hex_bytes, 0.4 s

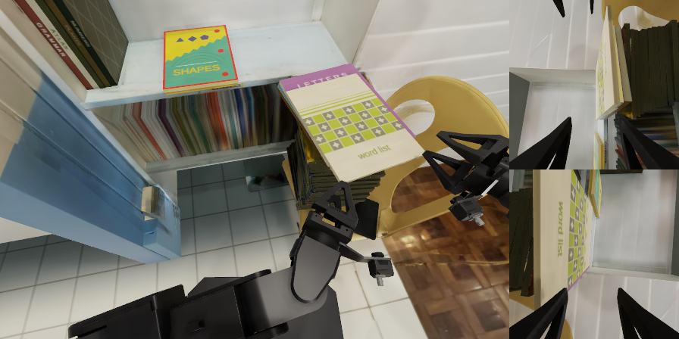R 331 340 242, -61 16 78, -11 -99 12, 49. L 147 373 162, 48 4 88, 3 100 -6, 49. Base. Camera 445, -1 87 50, 100 1 0

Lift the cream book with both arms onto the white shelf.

83F41E8366567D988A8048179739F289A833888810800800800
